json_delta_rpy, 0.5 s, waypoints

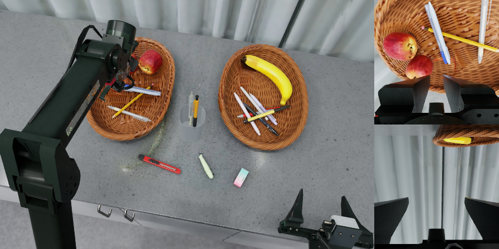R 245 -256 174, 100 -5 -6, 5 100 0, 84. L 534 250 111, 44 20 -87, -85 42 -33, 22. Camera 93 10 775, 42 5 -90, 14 -99 1

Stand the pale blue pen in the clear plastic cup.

{"right": {"position": {"x": 0.0, "y": 0.0, "z": 0.1}}, "left": {"position": {"x": 4.5, "y": 17.9, "z": -56.8}, "rotation": {"roll": -7.4, "pitch": 14.7, "yaw": 12.5}, "grip": 0.27}}
